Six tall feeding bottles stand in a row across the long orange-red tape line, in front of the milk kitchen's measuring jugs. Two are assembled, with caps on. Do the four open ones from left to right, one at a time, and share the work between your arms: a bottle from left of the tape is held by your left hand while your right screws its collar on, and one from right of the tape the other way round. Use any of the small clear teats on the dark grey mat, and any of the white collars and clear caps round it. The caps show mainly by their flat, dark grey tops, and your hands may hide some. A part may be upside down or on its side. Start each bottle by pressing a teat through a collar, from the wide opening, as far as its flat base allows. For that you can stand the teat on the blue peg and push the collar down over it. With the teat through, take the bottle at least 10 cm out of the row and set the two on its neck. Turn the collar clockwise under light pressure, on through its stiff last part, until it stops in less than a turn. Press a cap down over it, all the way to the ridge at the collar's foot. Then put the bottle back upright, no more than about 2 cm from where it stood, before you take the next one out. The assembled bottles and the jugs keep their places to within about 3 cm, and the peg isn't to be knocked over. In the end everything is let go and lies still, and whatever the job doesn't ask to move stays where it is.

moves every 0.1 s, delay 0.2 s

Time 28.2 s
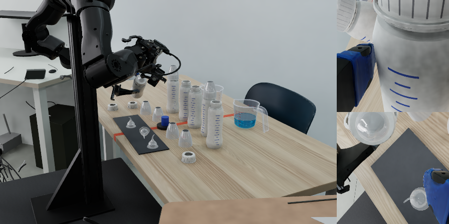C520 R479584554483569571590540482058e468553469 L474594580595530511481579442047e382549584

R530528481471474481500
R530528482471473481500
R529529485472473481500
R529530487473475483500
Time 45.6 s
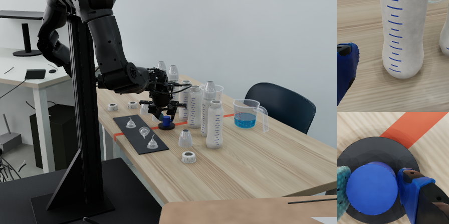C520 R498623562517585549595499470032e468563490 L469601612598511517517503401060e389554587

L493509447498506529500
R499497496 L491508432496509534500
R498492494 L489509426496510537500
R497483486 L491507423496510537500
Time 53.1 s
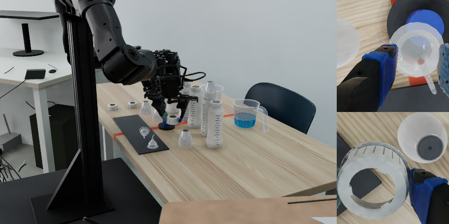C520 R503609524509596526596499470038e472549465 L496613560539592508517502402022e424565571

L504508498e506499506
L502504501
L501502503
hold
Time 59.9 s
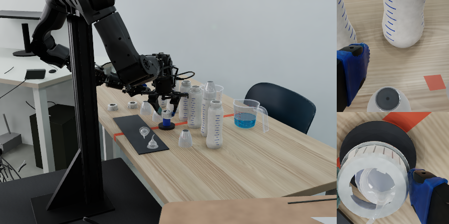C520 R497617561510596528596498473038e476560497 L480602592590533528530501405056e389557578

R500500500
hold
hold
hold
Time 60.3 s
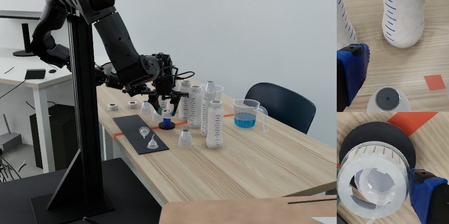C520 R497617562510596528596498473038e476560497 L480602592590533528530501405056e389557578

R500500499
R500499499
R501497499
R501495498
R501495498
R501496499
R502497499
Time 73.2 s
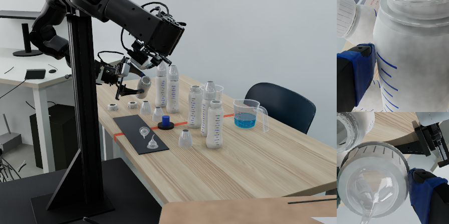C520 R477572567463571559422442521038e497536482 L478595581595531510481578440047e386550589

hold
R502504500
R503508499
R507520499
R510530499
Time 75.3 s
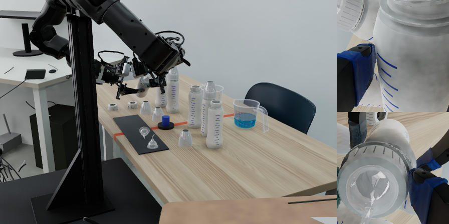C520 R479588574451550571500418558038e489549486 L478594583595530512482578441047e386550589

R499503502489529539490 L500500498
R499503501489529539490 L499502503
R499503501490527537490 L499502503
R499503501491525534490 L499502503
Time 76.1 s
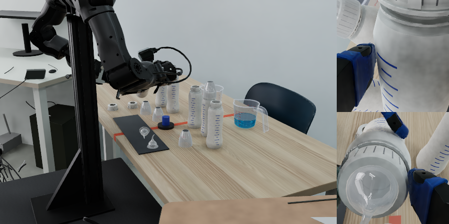C520 R479588575471531591592485535038e471559482 L478594582595530511482578440047e386550589

R499503499492519525490
R500502500493519526490
R499501500493519526490e488501495
R500501500493520527490e488501496
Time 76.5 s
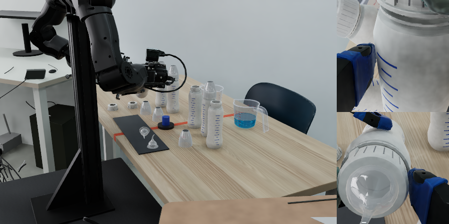C520 R479588575483532593597523509038e465561480 L478594582595530510481578440047e386550589

R500501499493519526490
R500502499493519526490
R500501500493520526490
R500501500493520527490
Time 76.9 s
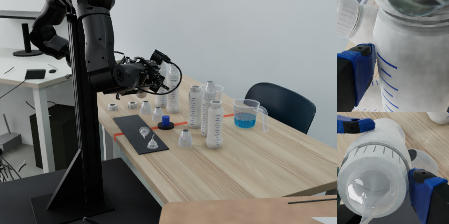C520 R479588576497539592576560477038e458562480 L478594582595531510481578440047e386550589

R500501500493520527490
R500501500493520527490
R500501500493521527490
R501501500494521527490
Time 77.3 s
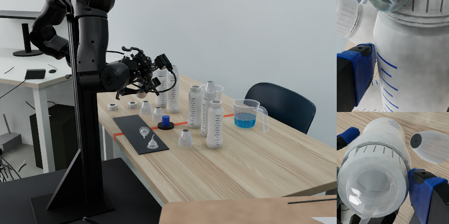C520 R479589576504548588544578455038e452563483 L478594582595531510481578440047e386550589

R500500500500500500490
R500500500500500500490
R499504497497503505490 L500502498
R500501499499503504490
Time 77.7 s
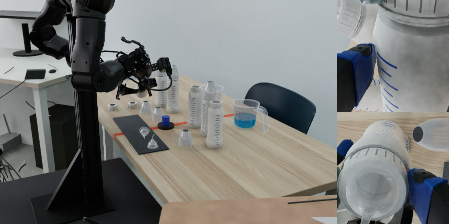C520 R479589576507553585527581448038e448564486 L478595581595531510481578440047e386550589

hold
hold
R500501500500501500515
R500501500500501500515
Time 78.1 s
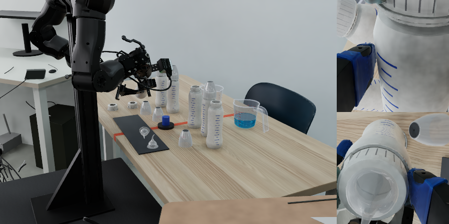C520 R479589576507554584524581446038e448564486 L478595581595531510481578440047e386550589

R500500500500501501511
hold
hold
hold
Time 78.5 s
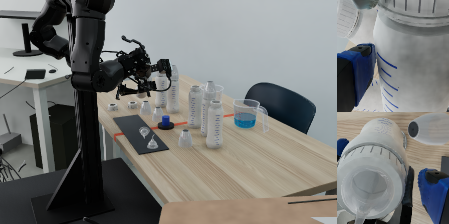C520 R479589575507554584522581446052e448564486 L478594582595530510481578440047e386550589

hold
R501496495
R503492490
R506483478499499499500
R510477468
R518482461493494494507
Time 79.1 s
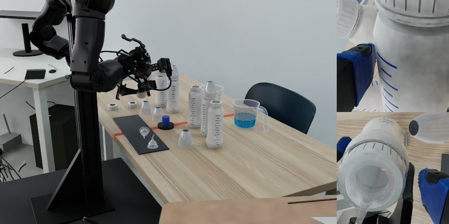C520 R480586572506554584521581446052e449563483 L478594582595530510481578440047e386550589

R523490457486489490507
R534506453479483484500
R540519451474478480500
R543529449472478480500
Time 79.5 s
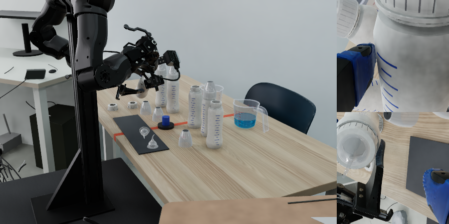C520 R488584553499570571544564437058e460557473 L478594582595530510481578440047e386550589

R540530451472479481500
R538533451472478481500
R539535451472477482500
R531538459477483486500
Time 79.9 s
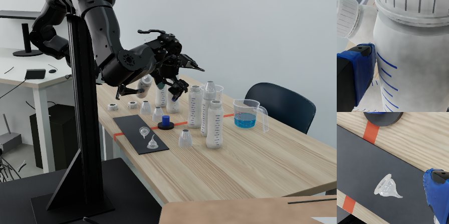C520 R504597534504592540577523440058e473551468 L478594582595530510481578440047e386550589

R523539470483488490500
R510531484491493496500
R504520494496498499500
R502509500
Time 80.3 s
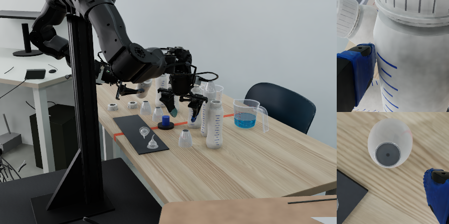C520 R512610522510597521586502449058e477549468 L478594582595530510481578440047e386550589

R501502502
hold
hold
hold
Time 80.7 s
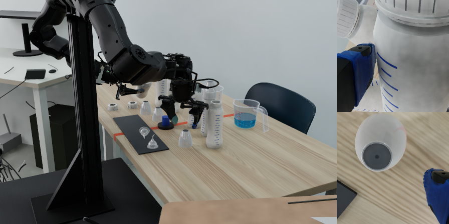C520 R512612522511597520586501449058e477550469 L478594582595530510481578440047e386550589

hold
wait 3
R500506500501499500500
R500511501501498499500
R499520501500498499500
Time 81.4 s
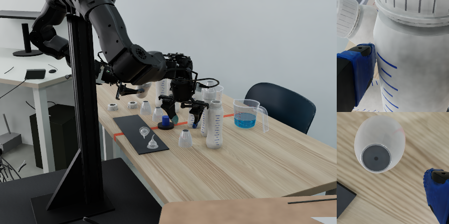C520 R513613523512597522587501451058e477550470 L478594582595530510481578440047e386550589

R498527502500497500500
R498528502
R500524503
R501516504
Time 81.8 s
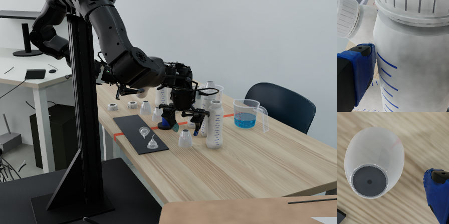C520 R513623523512597522589500453058e476552473 L478594582595530510481578440047e386550589

R501511504
R500505502
hold
hold
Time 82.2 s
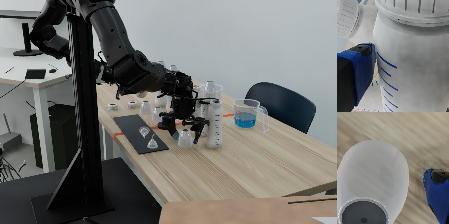C520 R513627524511597522588500453058e476554475 L478594582595530510481578440047e386550589

hold
hold
R500500500500500500467
R500500500500500500467
R500500500500500500480
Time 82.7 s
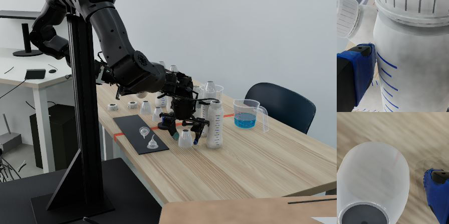C520 R513627524511597522588500453046e476554476 L478594582595530510481578440047e386550589

R500500500500500500484
R500500500500500500484
R500500500500500500484
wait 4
R500493500
R500487500
R498472503502501501490
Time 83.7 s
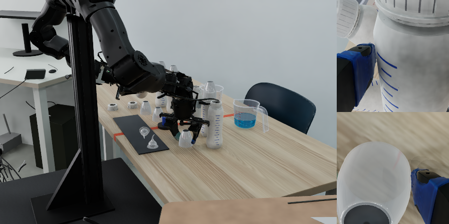C520 R513626524511597521589500454042e476554475 L478594582595530510481578440047e386550589

R497460503503503502490
R489451514510507507490
R480448523516510512490
R475451529519511515490
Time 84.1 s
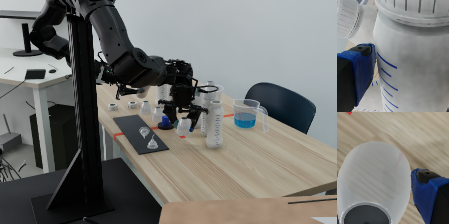C520 R510612529506596528586510450042e476552472 L478594582595530510481578440047e386550589

R473455531520512517490
R471455534521514518490
R469453536522514519490
R468457537522513519490
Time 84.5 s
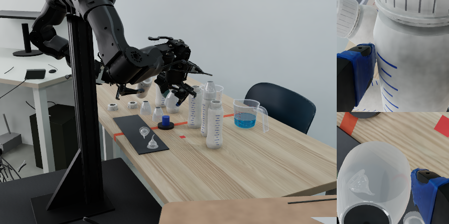C520 R499592542492583555569544443042e473552470 L478594582595530510481578440047e386550589

R471463535521513517490
R475481534517510514490e468522522
R477495533513508512490e466522527
R482508530508505508490
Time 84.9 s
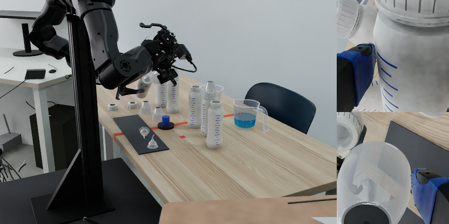C520 R488578557487562578548572450042e466557474 L478594582595530510481578440047e386550589

R488516526503502504490
R491515519
R494510514
R499503508
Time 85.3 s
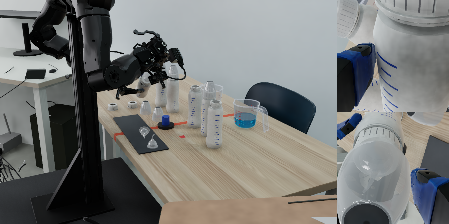C520 R482583567486556582539579453042e459563482 L478594582595530510481578440047e386550589

R499501503
hold
hold
hold
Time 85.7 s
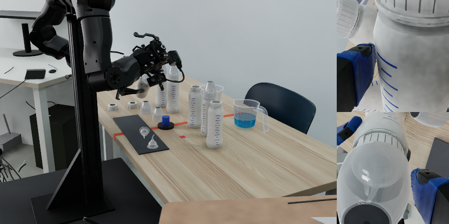C520 R482583569486555582539579453042e459563483 L478594582595530510481578440047e386550589

R500501501
R499502502500499501490
R497505504
R495506506
R494506506
R495506506
R497504505
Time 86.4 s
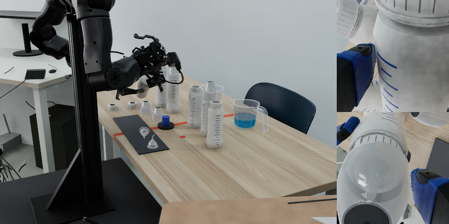C520 R481585571486555582539579454042e458564485 L478594582595530510481578440047e386550589

R497503503
R498502501
R498501501
R498501500
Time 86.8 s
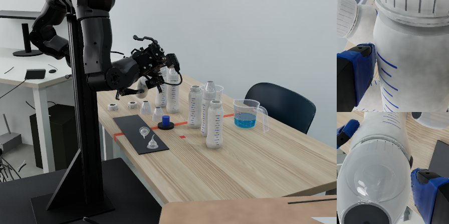C520 R480586572486555582539579453042e458564486 L478595581595531510481578440047e386550589

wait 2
R499501501501501499490
R499502501502503498490
R498502504504507496490
R498504505505510494490
R498506506504508496490 L500498499
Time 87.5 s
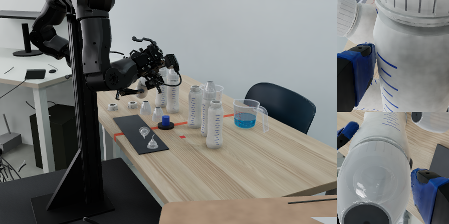C520 R480587573491553584540579454042e456564486 L478595582594531511481578440047e386550589

R497507508502505499490 L501498499
R497507507 L500498498
R496507506 L501498496
R498504503 L501498497
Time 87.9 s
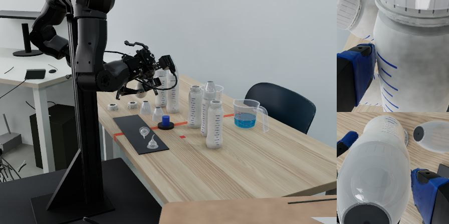C520 R480588576500550587540580454042e451564486 L478595583594531512482578441047e386550589

R498503501 L501497496
R499502501 L502496495
R499502501 L502496495
R499502501 L502496495
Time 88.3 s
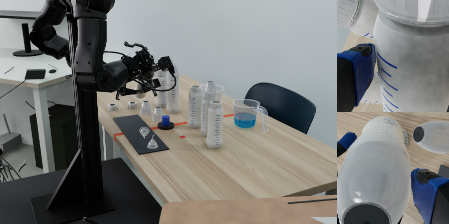C520 R480588576500550587540580454042e451564486 L478595584594532512481578441047e386550589

R498502501 L502496495
R498502501 L502496495
R498502501 L502496495
R500499497 L502496495
R501496493 L502496494
R501497493500500500514 L502496495
R500501496499500500513 L501498497
R500501498499500500509 L499501500
L498505506501497502490
R501501498 L498505506501498502490
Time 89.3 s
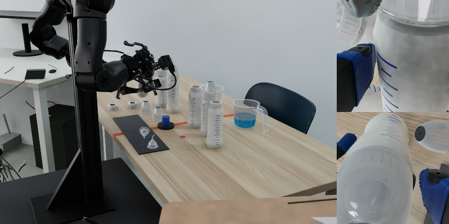C520 R480588576500549587540580455053e451564486 L479593581595529509482578441047e386550589

R501501498 L499503504
R503497492 L499502502
R504492485
R508485470497500499500
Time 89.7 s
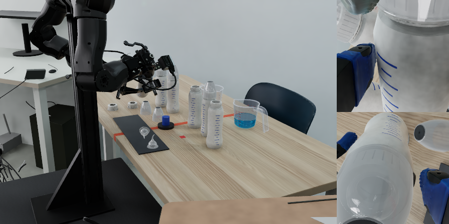C520 R479587574499550586540580454053e451563483 L479594581595529509482578441047e386550589

R512481458495498497500
R513494447484493491495
R511510440474489487495
R510524438468485485500 L503494500496498499490
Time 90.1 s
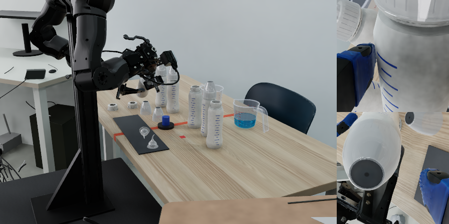C520 R482584557496563578547570446051e455559473 L478594581595529509482578441047e386551589

R511531439465484484500 L507488498493497497490
R510538442465484484500 L518483494482493491490
R507543445467484485500 L528482492473488486490
R504544453472486489500 L538484490466484482490e522528461
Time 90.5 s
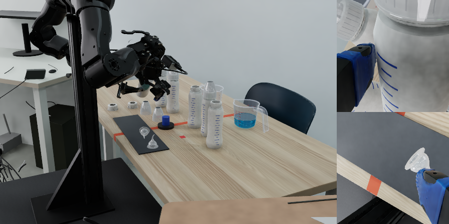C520 R486598532501592539572527436049e463552464 L482591580596526512491567427047e389554584

R503543460476488492500 L542488489462483480490e530529453
R502530477486493495500 L542495488463483481490
R500519490494497498500 L541500489465484482490
R502508499 L542511496475489487490
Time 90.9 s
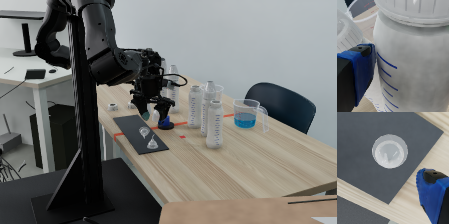C520 R487612518507599512581501441049e466550463 L495588577596512523519529406047e397561574

R500503502 L544520501485493491490
R501500503 L541520507493497495490
R501499503 L538517509498499497490e550501508
R501499503 L527511507500500497490e539498510
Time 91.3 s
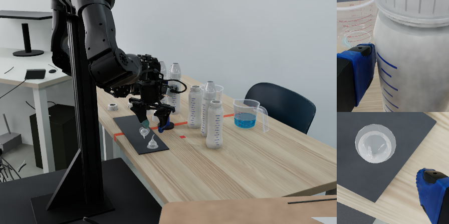C520 R487614518508599511582500442049e466550463 L509599577594510532532503405047e414565565

R501499502 L519508504
R501500502 L510503501
L506502499
L502501499
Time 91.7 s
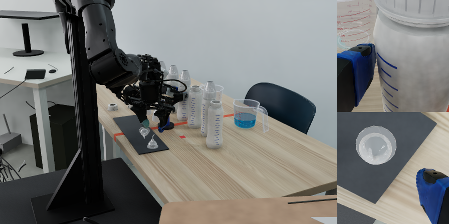C520 R488614518508599512582500442049e466550463 L516603580594506533533503405047e426565567

hold
hold
hold
R499504499 L501500499499500500514
